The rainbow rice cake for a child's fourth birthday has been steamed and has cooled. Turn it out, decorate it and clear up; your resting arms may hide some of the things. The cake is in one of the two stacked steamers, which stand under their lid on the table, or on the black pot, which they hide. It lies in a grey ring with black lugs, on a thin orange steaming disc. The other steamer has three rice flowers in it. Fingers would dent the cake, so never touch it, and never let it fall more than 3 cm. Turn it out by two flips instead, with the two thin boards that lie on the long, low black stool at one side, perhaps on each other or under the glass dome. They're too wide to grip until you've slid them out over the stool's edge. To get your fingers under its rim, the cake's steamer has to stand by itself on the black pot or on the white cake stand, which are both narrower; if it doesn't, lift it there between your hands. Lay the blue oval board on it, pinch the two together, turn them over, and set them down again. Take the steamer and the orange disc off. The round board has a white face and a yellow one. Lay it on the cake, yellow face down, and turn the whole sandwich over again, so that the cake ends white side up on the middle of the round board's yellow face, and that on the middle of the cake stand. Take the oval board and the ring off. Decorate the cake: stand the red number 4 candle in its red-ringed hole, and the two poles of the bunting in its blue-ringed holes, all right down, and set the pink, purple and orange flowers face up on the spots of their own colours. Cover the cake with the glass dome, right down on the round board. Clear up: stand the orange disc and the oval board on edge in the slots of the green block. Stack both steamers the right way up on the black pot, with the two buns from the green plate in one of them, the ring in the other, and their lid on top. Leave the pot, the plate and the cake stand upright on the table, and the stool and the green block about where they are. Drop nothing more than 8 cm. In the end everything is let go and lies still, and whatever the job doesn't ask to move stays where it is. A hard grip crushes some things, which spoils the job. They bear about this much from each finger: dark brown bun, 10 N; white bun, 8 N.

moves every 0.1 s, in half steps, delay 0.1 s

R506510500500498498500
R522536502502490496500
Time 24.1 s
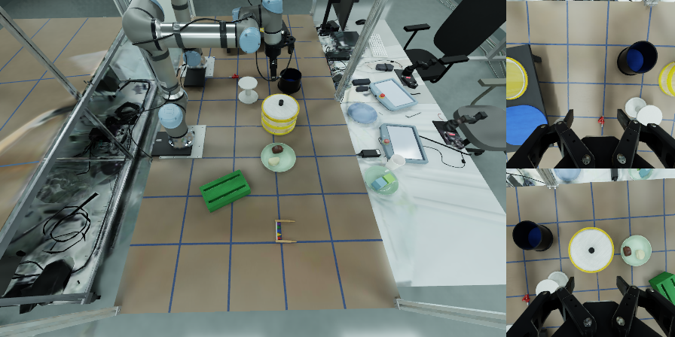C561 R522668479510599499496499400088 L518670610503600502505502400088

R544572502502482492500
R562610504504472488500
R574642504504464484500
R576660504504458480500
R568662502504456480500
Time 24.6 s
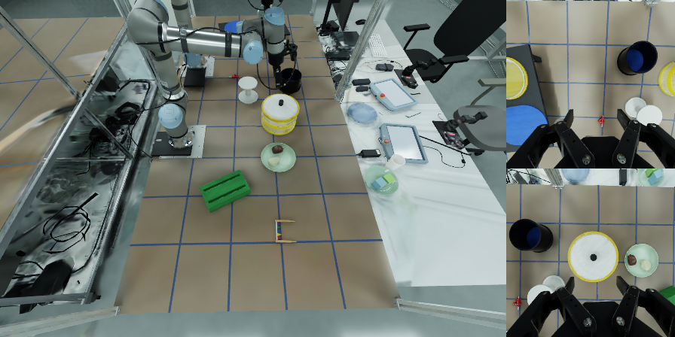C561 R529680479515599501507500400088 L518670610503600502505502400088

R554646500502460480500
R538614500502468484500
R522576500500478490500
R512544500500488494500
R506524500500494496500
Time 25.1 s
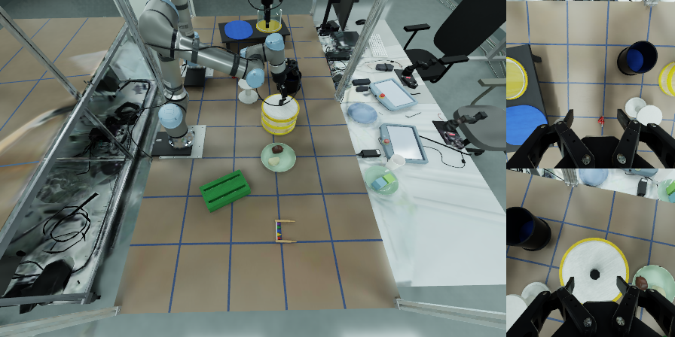C561 R537699479523597506525500403088 L518670610503600502505502400088

R504512500
R502506500
hold
hold
hold
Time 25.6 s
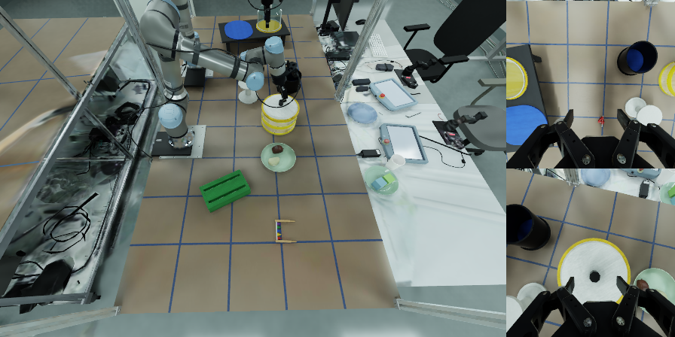C561 R538702479524597506527500404088 L518670610503600502505502400088

hold
R500512500500500502465
R500524500500500502465
R500534500500500500465
R498538500
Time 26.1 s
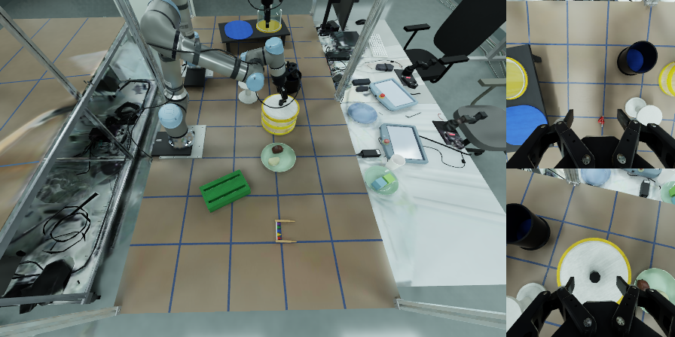C561 R538703479524597507527500404081 L518670610503600502505502400088

R498540500500500500481
R498538500500500500495
R500534500
R500532500
R500528500
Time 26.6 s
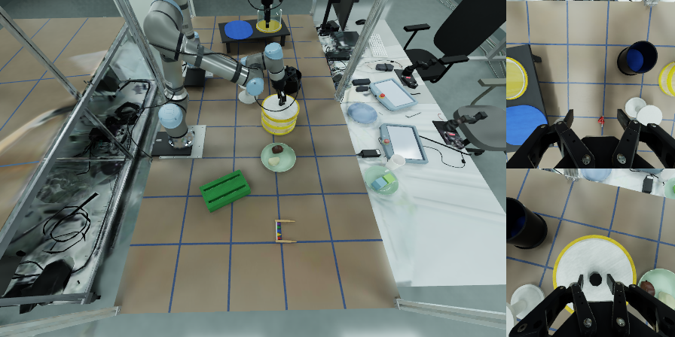C561 R537709479524597507527500404054 L518670610503600502505502400088

R500522500
R500514500
R500508500
R500504500500500500460
R500502500500500500460
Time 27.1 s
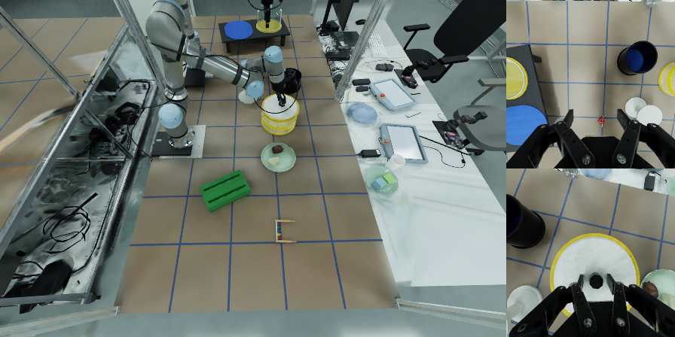C561 R538712479524597507527500404054 L518670610503600502505502400088

R500500500500500500460
hold
R500500500500500500462
R500500500500500500473
R500500500500500500473
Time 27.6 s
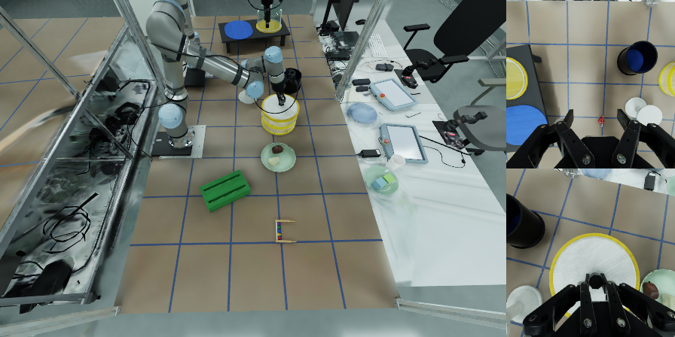C561 R538712479524597507527500404028 L518670610503600502505502400088

R500500500500500500473
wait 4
R500474500
R500450500
R500450500
R502454500
R500470500
R500482500
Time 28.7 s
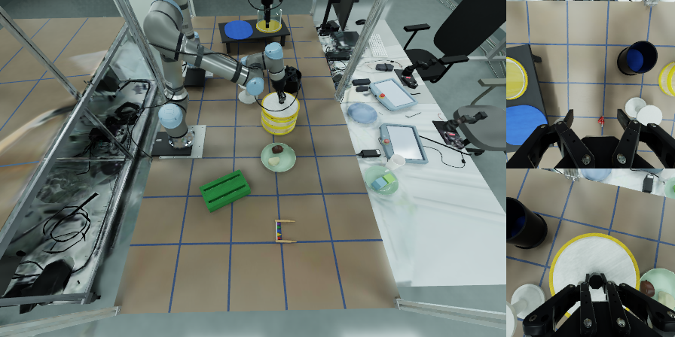C561 R537707479523597507527500404028 L518670610503600502505502400088

R500490500
R500496500
hold
hold
hold
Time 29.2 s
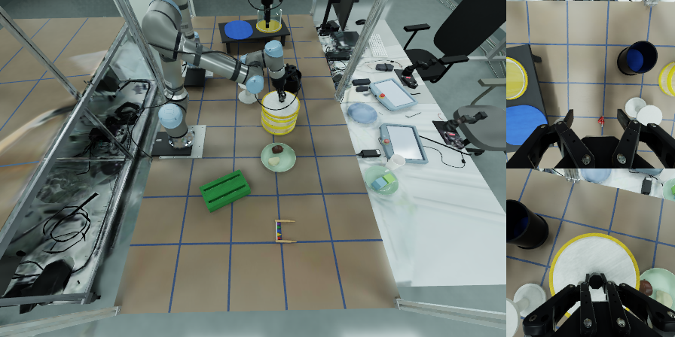C561 R537705479524597507527500404028 L518670610503600502505502400088

R512500500
R538494498
R578490494
R624486489
R666486485
R700488479
R722494475
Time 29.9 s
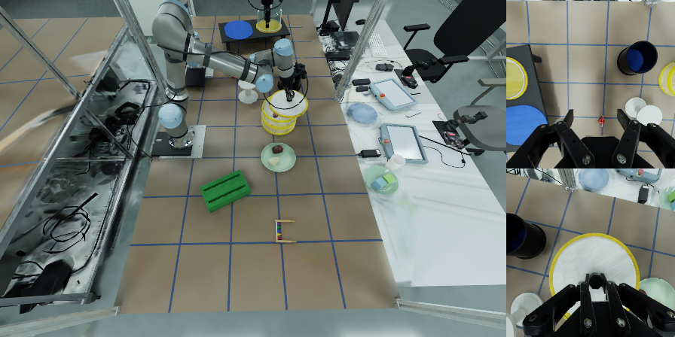C561 R551703478524597507527500404028 L518670610503600502505502400088

R728502471
R724512469
R706520467
R680526469
R646528471
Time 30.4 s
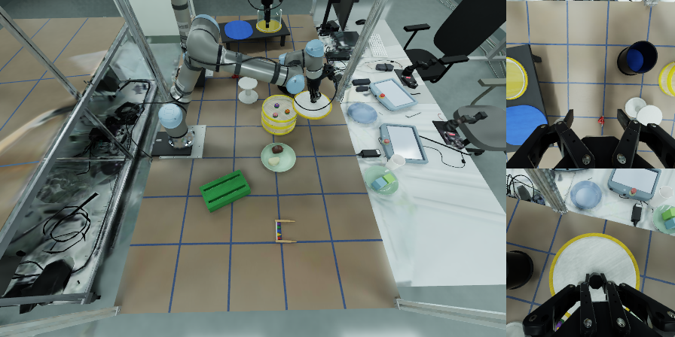C561 R584703474524597507527500404028 L518670610503600502505502400088

R606526477
R568520486
R538516492
R520512496
R510510498
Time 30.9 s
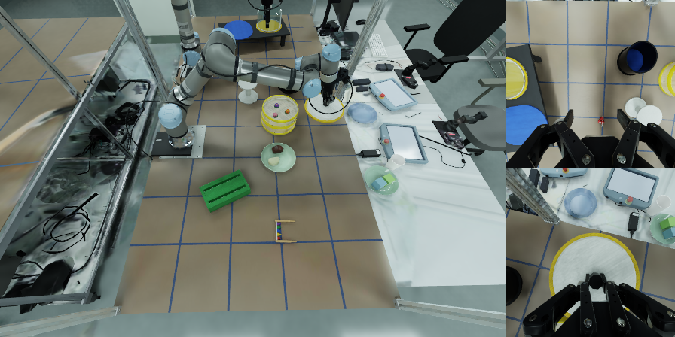C561 R600705471524597507527500404028 L518670610503600502505502400088

R504508500
R502506500
R500506500
R500506500
R500506500
R500506500
R500506500
R500506500
R500506500
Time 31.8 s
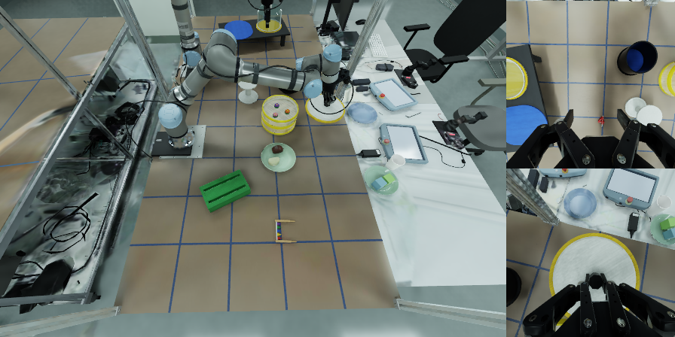C561 R601706471524597507527500404028 L518670610503600502505502400088

hold
hold
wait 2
R502540500
R506630500
R502716500
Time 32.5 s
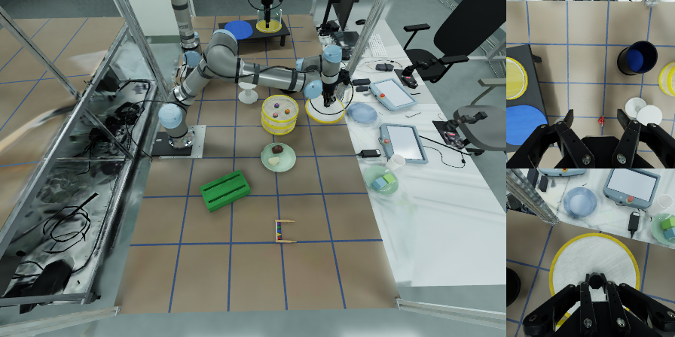C561 R601708471524597507527500404028 L518670610503600502505502400088

R496738500
R494692500
R492628500
R494572500
R496536500
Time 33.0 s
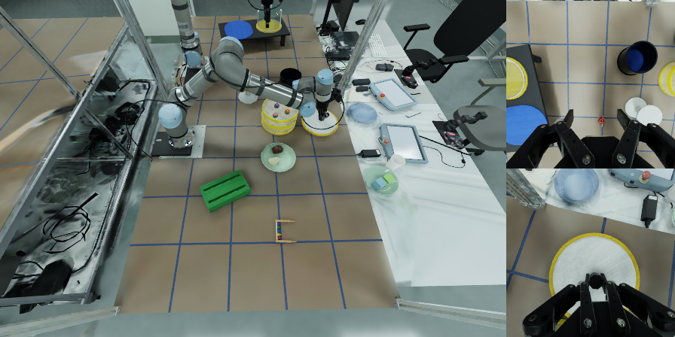C561 R601735471524597507527500404028 L518670610503600502505502400088

R498518500
R498506500
hold
R500496500
R500494500
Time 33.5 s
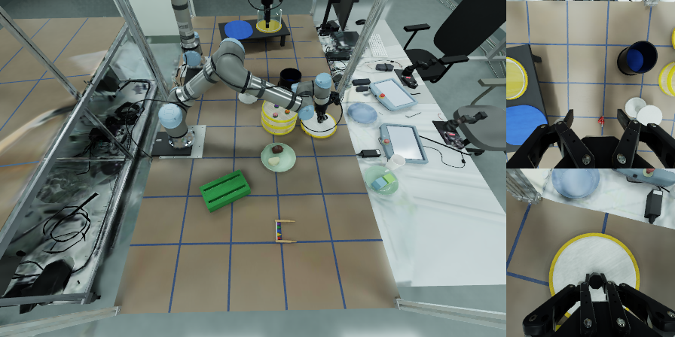C561 R600740471524597507527500404028 L518670610503600502505502400088

R500492500
R500492500
R500492500
R500492500
R500492500
R502492500
R502490500
R502492500
R502494500
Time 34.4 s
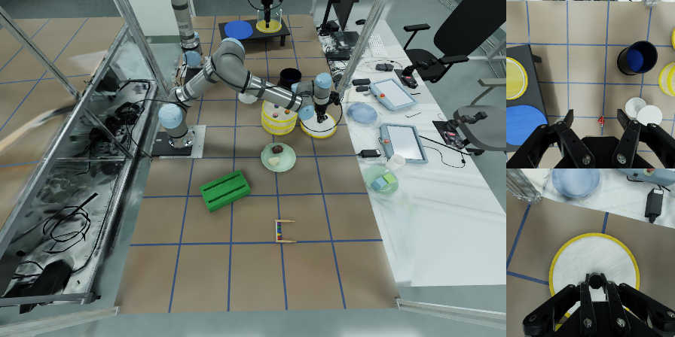C561 R600739471523597507527500404028 L518670610503600502505502400088

R502496500
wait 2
R502510500
R502522500
R502530500
R500530500
R498528500
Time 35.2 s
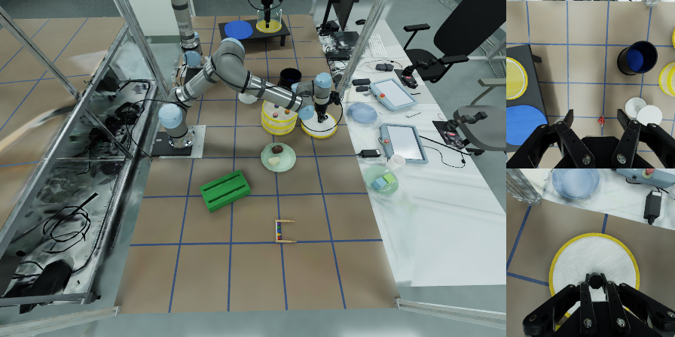C561 R601740471524597507527500404028 L518670610503600502505502400088

R498520500500500502526
R498514500500500502526
R498512500500500502526
R498510500500500502526
R498508500500500500518
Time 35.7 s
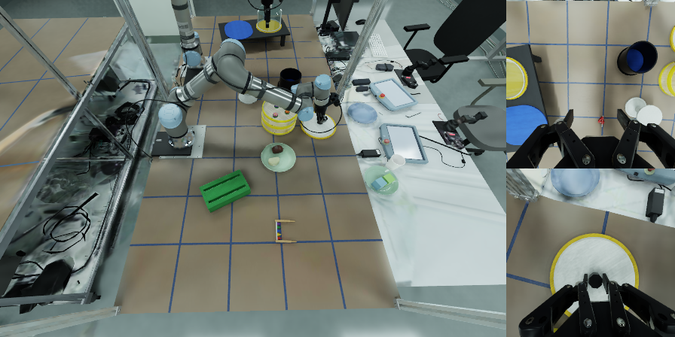C561 R601742471524597507527500404043 L518670610503600502505502400088

R498508500
R498508500
R498508500
R498506500
R498506500
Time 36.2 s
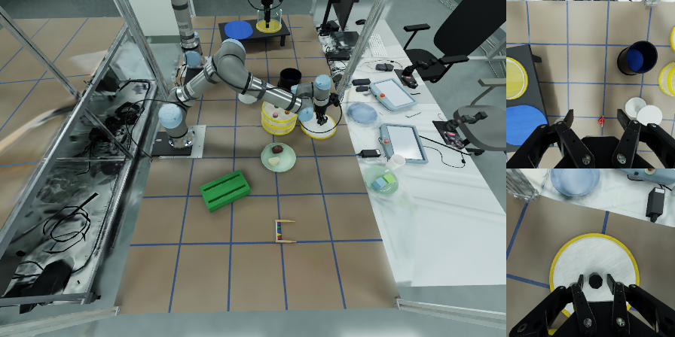C561 R601742471524597507527500404054 L518670610503600502505502400088

R498506500
R498506500
R498504500
R498464500
R500424500
R462398492502514508479
R428378484504530512479
R394380479504544516479
R368386473506554520490
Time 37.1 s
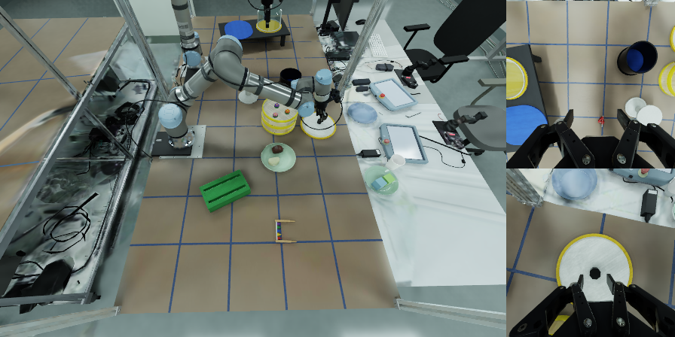C561 R597733470522597506522501402046 L518670610503600502505502400088

R392414479504544516494
R424440484502532512500
R456464492502518506500
R478480496500510504500
R490488498
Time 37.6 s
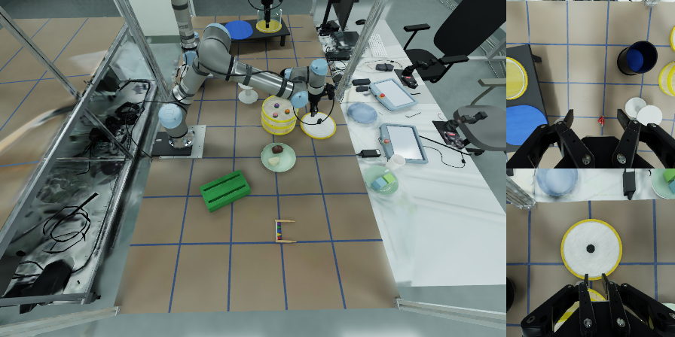C561 R583722467515599504502504400033 L518670610503600502505502400088

R496490498
R498492498
R500492500
R500492500
R500492500
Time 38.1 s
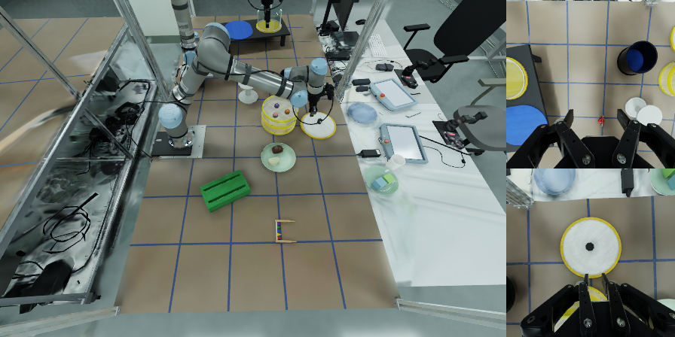C561 R582721467514599504500504400033 L518670610503600502505502400088

R500492500
R500492500
R500492500
R500494500
R500496500
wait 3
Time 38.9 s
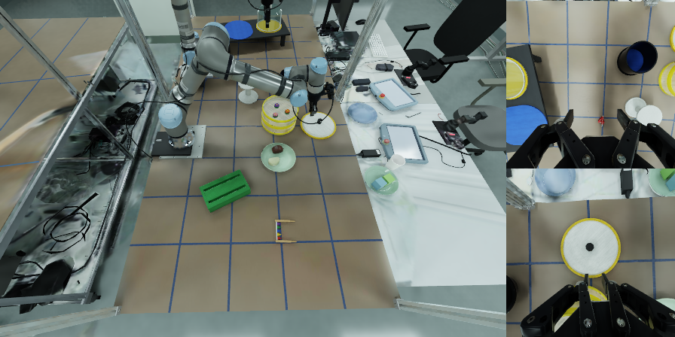C561 R582720467515599504500504400033 L518670610503600502505502400088

R486496496500504500500
R448486484500514504500
R392474471502528508500
R330464455502546514500
R274462447502560518500
R234468446500568522500
R284478457500554518500
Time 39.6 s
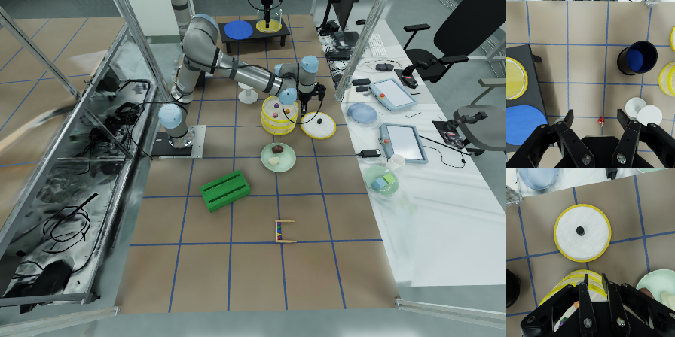C561 R563716462510599503483504402033 L518670610503600502505502400088

R282488463498554518500
R302498471498548516500
R332502479498540512500
R380504485498528508500
R426504490500516506500
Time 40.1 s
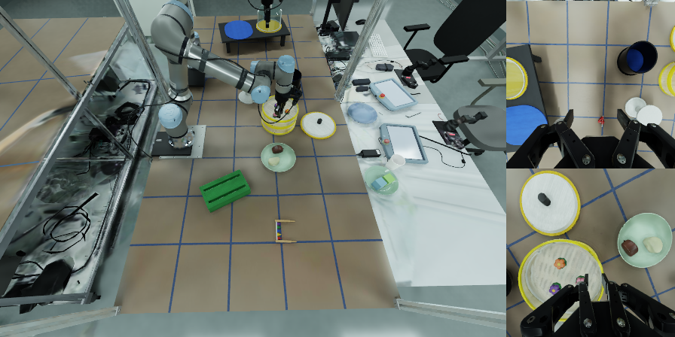C561 R531714457502600500457501410033 L518670610503600502505502400088

R460504494500508502500
R482502498
R492502498
hold
hold
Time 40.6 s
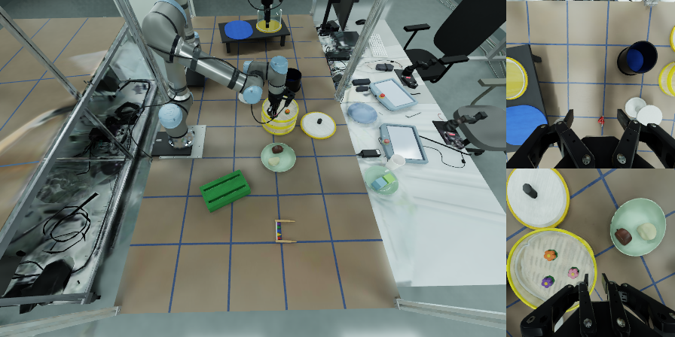C561 R524714456500600500452500412033 L518670610503600502505502400088

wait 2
R500512500
R500524500
R498536500
R498544498
R498550498
R498552498
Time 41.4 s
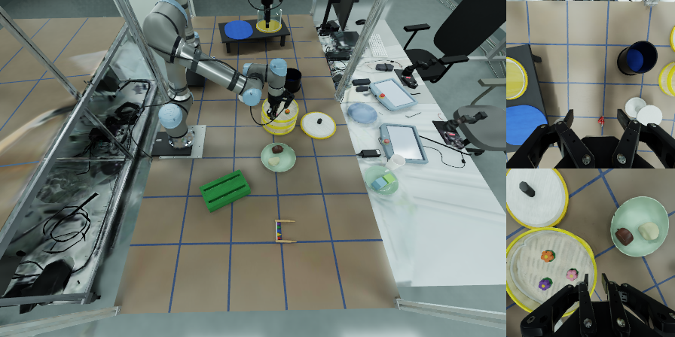C561 R524717456501600500452500412033 L518670610503600502505502400088

R498552498
R498552498
R498540498
R498528500
R498518500500500502467
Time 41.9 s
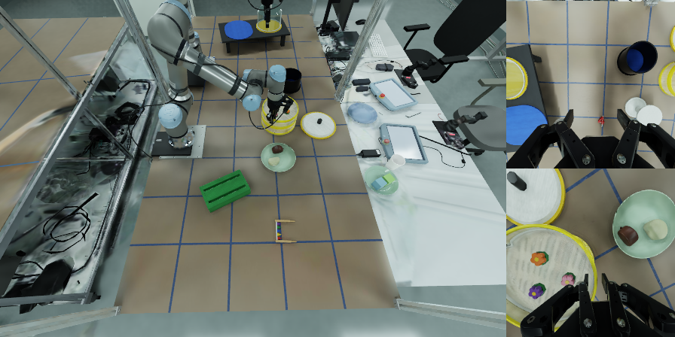C561 R524724456501600500452500412033 L518670610503600502505502400088

R498510500500500502467
R500508500500500502467
R500506500
R500504500500500502483
R500504500500500500492
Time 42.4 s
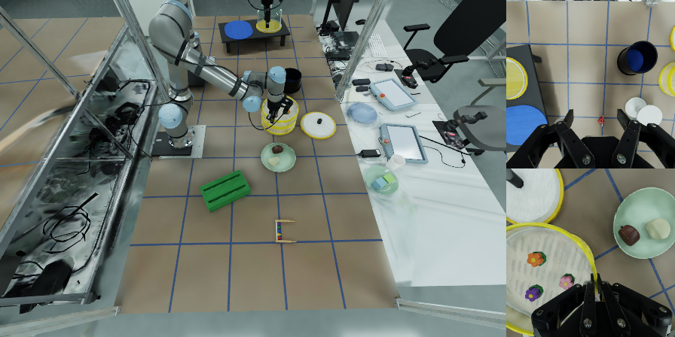C561 R524726455500600500452500412008 L518670610503600502505502400088

R500504500500500500492
R500504500500500500492
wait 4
R498462500
R498422500
R510398536
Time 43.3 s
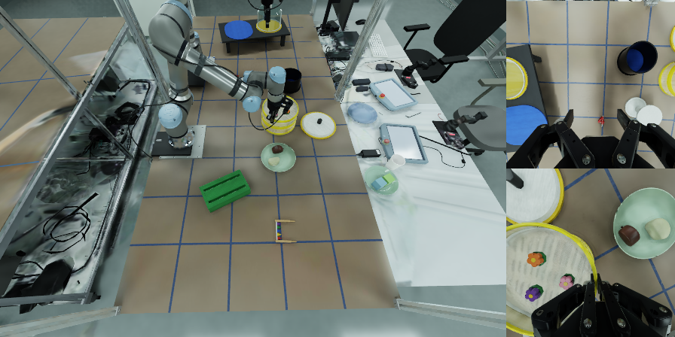C561 R524725455500600500452500412008 L518670610503600502505502400088

R524386572
R533386608
R539390630
R531416606
R520444576
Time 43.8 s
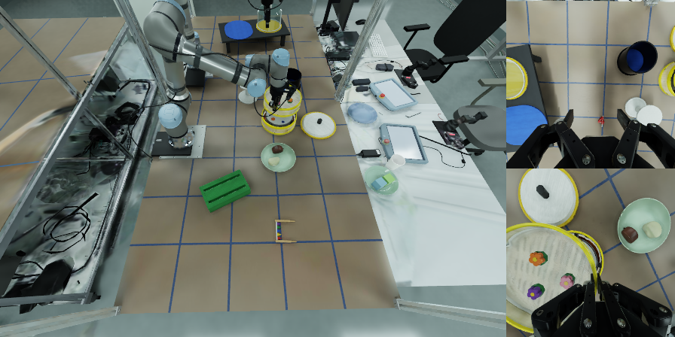C561 R527709466500600500452500412008 L518670610503600502505502400088

R510470544
R506486522
R502496510
hold
R500506494
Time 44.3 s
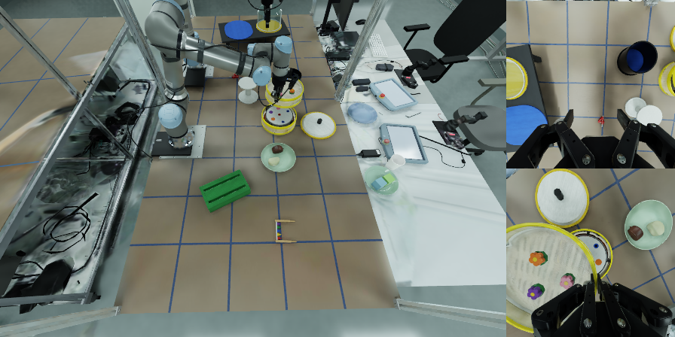C561 R529703474500600500452500412008 L518670610503600502505502400088

R500508490
R500508490
R500508490
R498508490
R498506492
R498504494
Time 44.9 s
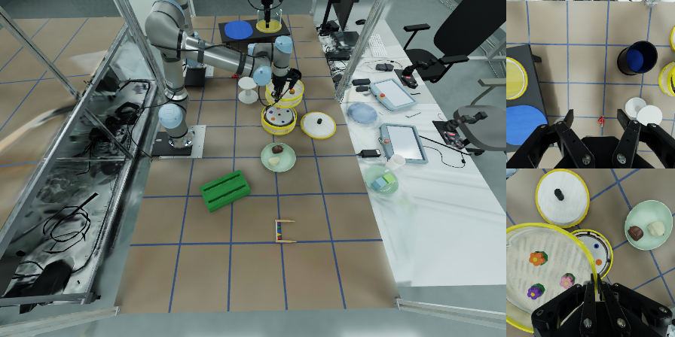C561 R529703474500600500452500412008 L518670610503600502505502400088

R498504494
R498504496
R498504496
R498504496
R498504496
R498504496
R498502496
R498502496
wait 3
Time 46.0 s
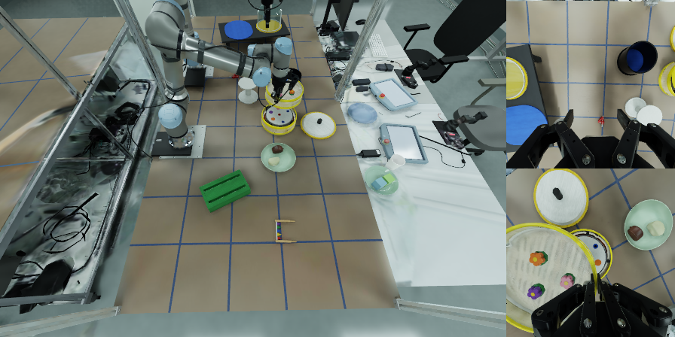C561 R529704474500600500452500412008 L518670610503600502505502400088

hold
R510496514
R532496552
R561496610
R585502677
R597510739
R577510704
R567518732
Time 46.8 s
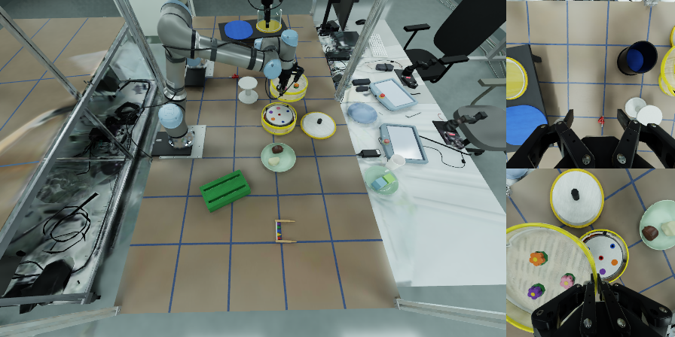C561 R539703491500600500452500412008 L518670610503600502505502400088

R551526742
R537530742
R523528708
R513522646
R505516590
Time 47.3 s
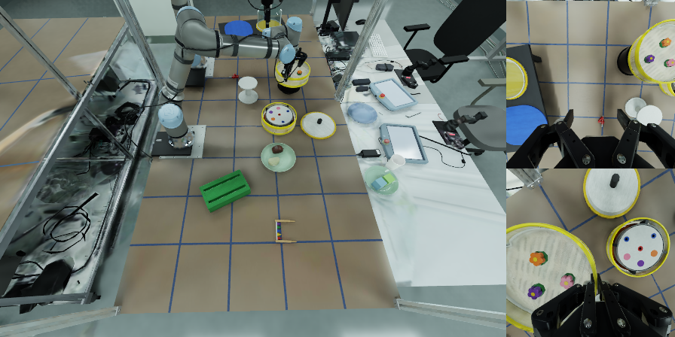C561 R546706525500600500452500412008 L518670610503600502505502400088

R502510548
R500506524
R500504512
R500504506
R500504504
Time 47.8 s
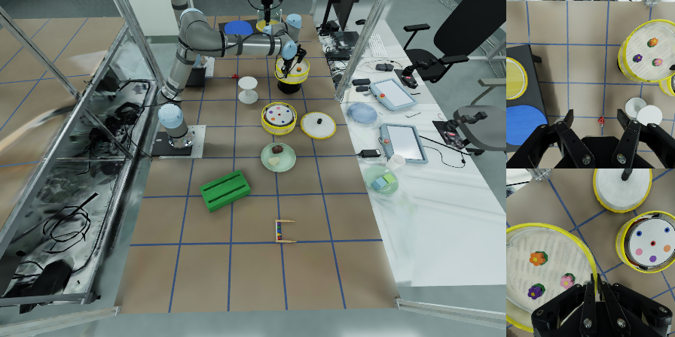C561 R547708533500600500452500412008 L518670610503600502505502400088

R500504504
hold
hold
hold
hold
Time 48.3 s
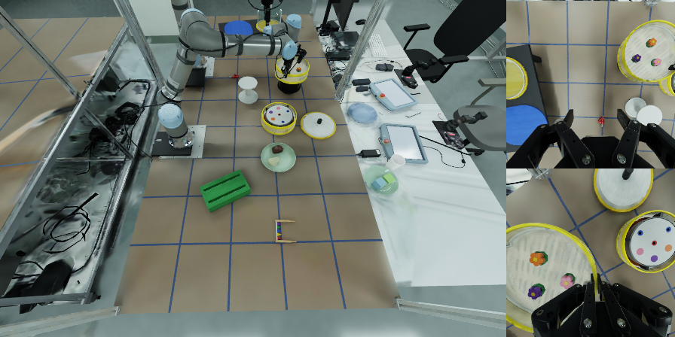C561 R547708534500600500452500412008 L518670610503600502505502400088

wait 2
R500510498
R500522498502500498492
R500534498504500496492
R498544498506500496492
R498538498504500496492
R498530498
R500524498
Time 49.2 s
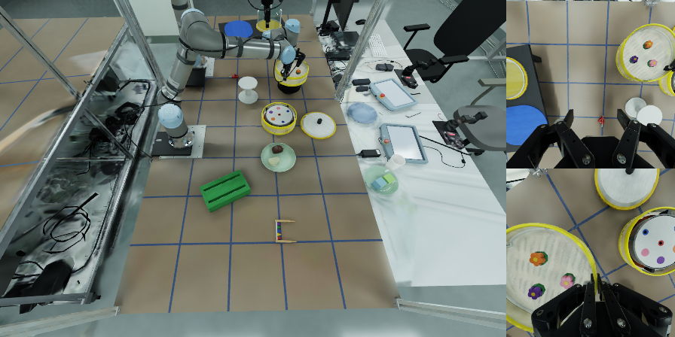C561 R547714534501600501452502412008 L518670610503600502505502400088

R500516500
R500510500
R500506500502500500525
R500504498502500500525
R500504498502500500525
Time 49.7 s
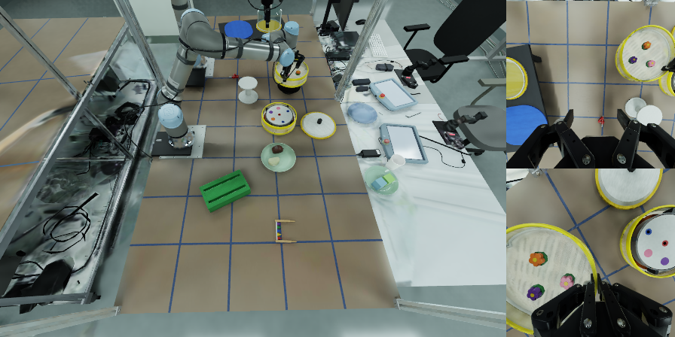C561 R547716534502600502452503412008 L518670610503600502505502400088

R500502498500500500525
R500500498500500500513
hold
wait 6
R500454500
R500410500
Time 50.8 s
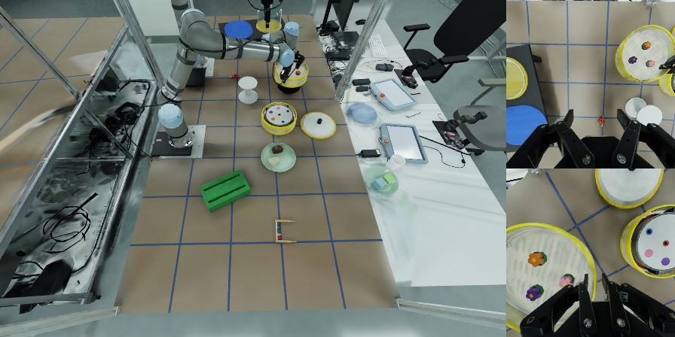C561 R547716534502600502452503412033 L518670610503600502505502400088

R496386464500500500538
R494378426500500500538
R492408428500500500538
R494438442500500500537
R494466466500500500523
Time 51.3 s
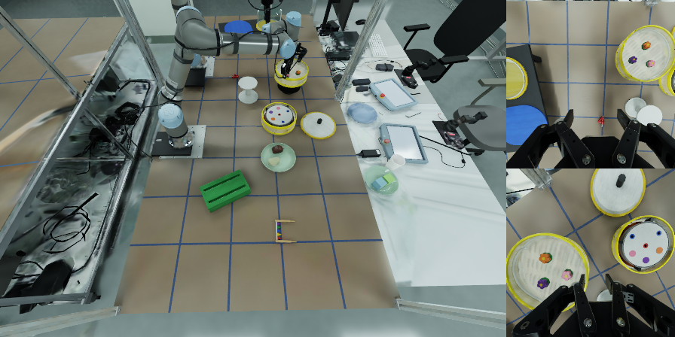C561 R546701528502600502452503412055 L518670610503600502505502400088

R496484484500500500509
R498492492
R498498496
R500500498
hold
